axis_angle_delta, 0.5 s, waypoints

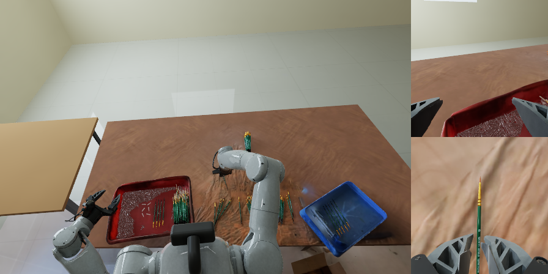R 514 -170 27, 17 2 -99, 16 -99 0, 15. L 357 409 217, 89 -35 -28, -37 -93 -1, 79. Camera -120 -42 1152, 65 -3 -76, -8 -100 -3

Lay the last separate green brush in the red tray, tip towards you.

right position: 0.1 0.1 -1.4; rotation: 0.32 -0.76 0.56 0.3; gripper: 1.6
